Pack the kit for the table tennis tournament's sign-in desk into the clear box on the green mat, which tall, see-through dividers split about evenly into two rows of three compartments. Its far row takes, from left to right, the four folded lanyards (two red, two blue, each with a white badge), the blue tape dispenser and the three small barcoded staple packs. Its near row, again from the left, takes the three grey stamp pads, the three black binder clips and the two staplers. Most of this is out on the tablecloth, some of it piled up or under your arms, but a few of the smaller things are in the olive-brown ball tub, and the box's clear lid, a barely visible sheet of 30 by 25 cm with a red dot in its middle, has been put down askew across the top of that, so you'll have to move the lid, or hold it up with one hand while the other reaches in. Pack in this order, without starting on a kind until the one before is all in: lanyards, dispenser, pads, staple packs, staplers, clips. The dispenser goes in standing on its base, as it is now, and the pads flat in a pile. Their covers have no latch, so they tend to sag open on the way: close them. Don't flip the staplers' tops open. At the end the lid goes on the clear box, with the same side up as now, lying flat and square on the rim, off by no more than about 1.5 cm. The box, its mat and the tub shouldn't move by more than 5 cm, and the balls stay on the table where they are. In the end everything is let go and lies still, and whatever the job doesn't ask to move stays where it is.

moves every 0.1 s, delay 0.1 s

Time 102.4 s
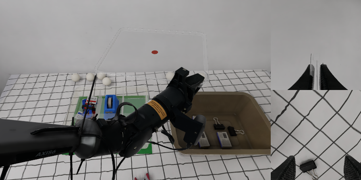C547 R625608297499600500574501433050 L535570328575499566503600498006

R496495502502499499500 L462491513498494500495
R493489504503498498500 L460492512498494500495
R490486505504497498500 L462493511498494500495
R479487510504495499500 L461494509499494501495
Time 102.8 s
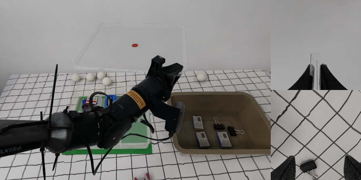C547 R625606298500600502575501434050 L522566333570499571504600498006

R468490515504493500500 L459494508499493501495
R463493517503492501500 L460495507498493501495
R460496517503492501500 L459496505498493501495
R458497517504492501500 L458497504498493501495
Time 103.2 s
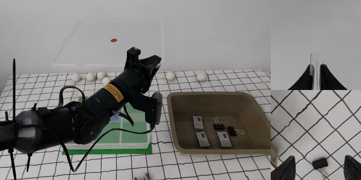C547 R615603304501600505581502441050 L509562336564499576504600498006

R459498516504492501500 L459498503498493501495
R459498516505492500500 L458498501498493500495
R459499518505492500500 L457499499498492500495
R461499518506493499500 L459500499498493500495
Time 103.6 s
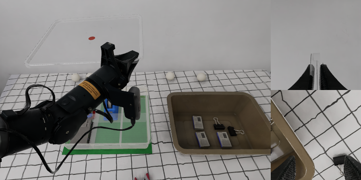C547 R602603309500600507587503450050 L495560337558499582504600499006

R461499519506493499500 L459502497498492501495
R461498519506492499500 L458503495498492501495
R463498518506492499500 L459503494498492501495
R463498519506492498500 L458504493498491501495
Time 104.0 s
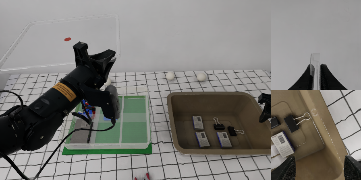C547 R589603315500599512591505459050 L481559337550499587504600499006

R462498520506492498500 L458505491498491501495
R464498520506492498500 L460507490498491501495
R464500521506492498500 L460508488498491500495
R462501522506491498500 L459510486498490500495
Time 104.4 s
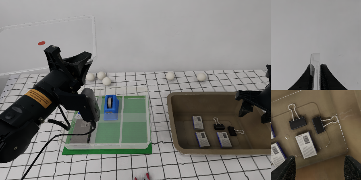C547 R577603320501599517594504468050 L467559334541499591503600500006

R463501521506492498500 L461510486498490500495
R463503521506492498500 L462512485498490501495
R463506521506492498500 L461513483497489501495
R464507520506492498500 L464514483497489501495
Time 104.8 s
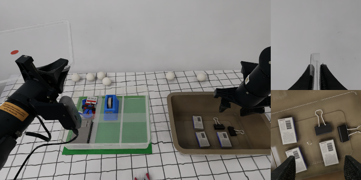C547 R565604326502598521597503477050 L454560329529499596502600501006

R468514518506492498500 L465516481497489501495
R473518516506492498500 L468517482498490500495
R478520514505493498500 L471516483498490500495
R482518510504494498500 L477514486497492500495
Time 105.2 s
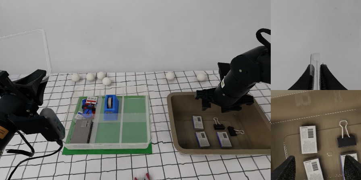C547 R556609332503596527599501486050 L442563323518500598501600500006

R488518505503496499500 L481513488497493500495
R494517502502497500500 L484513491497494499495
R497515500 L488514492497495500495
R497512500 L490512494497496499495
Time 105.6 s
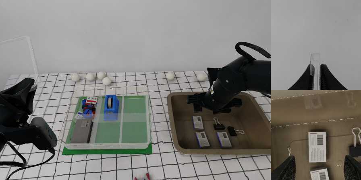C547 R554615333503596529599500490050 L437566320512500599500600500006

R498511500 L491511495498496499495
R498510500 L491510495498496499495
R498510499 L491510495498497499495
R498510499 L491509495498497499495
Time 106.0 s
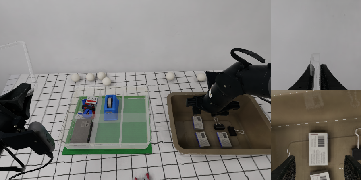C547 R554617333503596529599500490050 L435567318508501600501600499006

R498508499 L494508496498498499495
R498505499 L498506497
R498503499 L499505499
R498502499 L499505499
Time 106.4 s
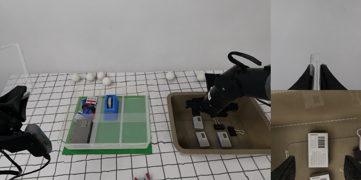C547 R554619334503596529599500490050 L433567317506500600500600500006

R498502498 L498505499
R498502498 L499505499
R499501499 L499505500
L499504500
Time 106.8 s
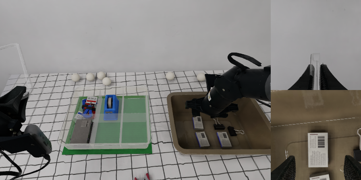C547 R554619333503596529599501490050 L433568317506501600501600499006

L499502500
hold
hold
hold
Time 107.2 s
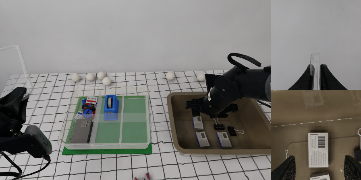C547 R554619333502596529599501490050 L433569317506501600501600499006

hold
R500508504
R500516508
R500526509
R500531508
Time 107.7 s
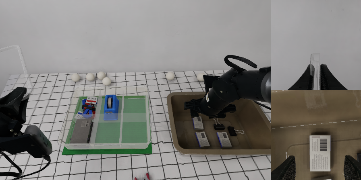C547 R553623335502596529600501491050 L433569317506501600501600499006

R502529505
R502526503
R503519502
R502514502
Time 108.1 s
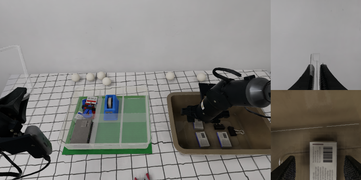C547 R553632336502596529600501491050 L433569317506501600501600499006

R503508502500501500494
R503504501500501500494
R503502501500501499488
R503501500500501499488
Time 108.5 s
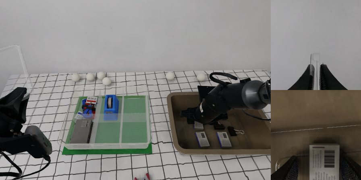C547 R553634336502595530600501491040 L433569317506501600501600499006

R503501500500501500488
R502502500500501500488
R501501500500501500488
R501501500500501500488
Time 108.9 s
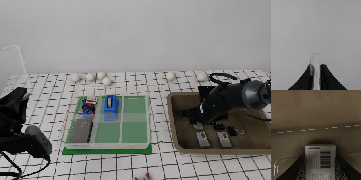C547 R553634336503595530600500491029 L433569317506501600501600499006

R501501500499500500494
R501501500499500500494
R501492500500500500494
R501484500500500500504
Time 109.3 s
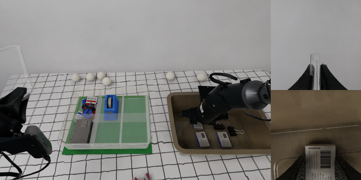C547 R553634336502595530600500491029 L433569317506501600501600499006

R501467499
R500450500
R491439504
R482436507501498500500
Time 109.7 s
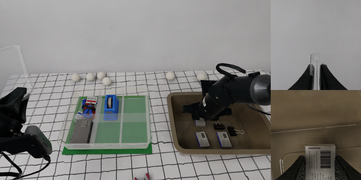C547 R553623337503596529599500490029 L433569317506501600501600499006

R484456504
R489475500
R495489498
R497492499
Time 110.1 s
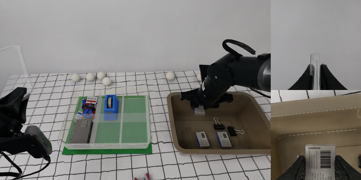C547 R550614338503596529600499491029 L433569317506501600501600499006

R497492500
R497491500
R497492500
R498494500
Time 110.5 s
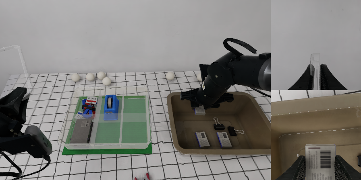C547 R550613338503596529600499491029 L433569317506501600501600499006

R499497500
hold
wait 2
R490492504
R480483508500499500500
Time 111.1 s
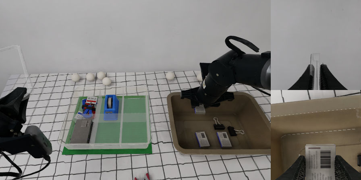C547 R549611338503595530600500492029 L433569317506501600501600499006

R469484512
R464492513499499500500
R465499512
R465503512
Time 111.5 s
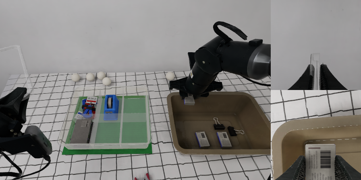C547 R537605343501595531600501495029 L433569317506501600501600499006

R463503514498501500500
R464504514
R463505515499500499500
R463506515
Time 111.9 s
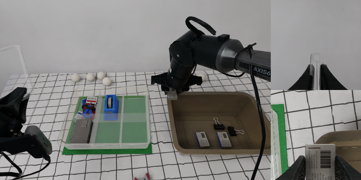C547 R524604348500595531600501496029 L433569317506501600501600499006

R463506514499500499500
R464508515501500500500
R464510515502500501500
R465511516503500502500
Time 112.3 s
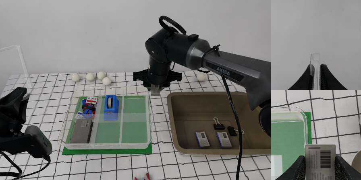C547 R511605353498595532600503498029 L433569317506501600501600499006

R466518516503500502500
R468524516503499501500
R471527515503500501500
R480535511500500499500
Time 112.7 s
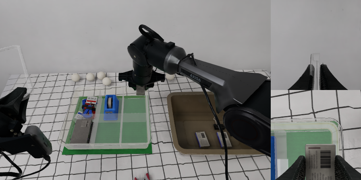C547 R499611357495594535600505500029 L433569317506501600501600499006

R489541508498501497500
R495542506497501496500
R498543505496501496500
R500543504497501496500
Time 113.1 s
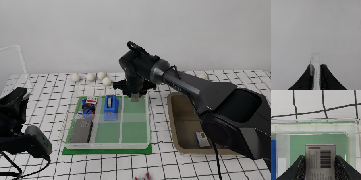C547 R496623359498595531600502500029 L433569317506501600501600499006

R501536503498501497500
R501529503
R501517504501501500514
R501511504501501500508
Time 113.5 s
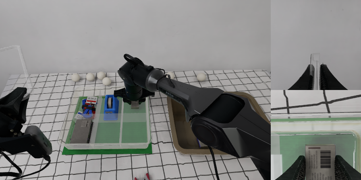C547 R496632359500596529600500500033 L433569317506501600501600499006

R502499503
R503488502
R504472501503501501500
R504458500505500503500
